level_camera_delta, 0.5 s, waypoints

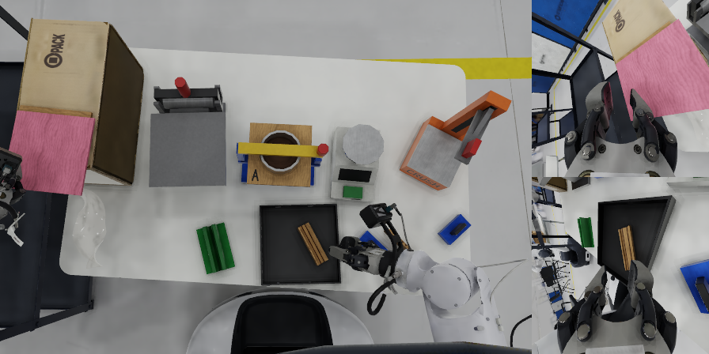R 160 896 -12, -73 64 24, 68 72 15, 34. L -450 670 148, -6 53 85, 75 59 -31, 28. Camera 983, 0 99 17, 100 0 0

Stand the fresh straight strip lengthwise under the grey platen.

R567478493527487492496 L504509461520518519499
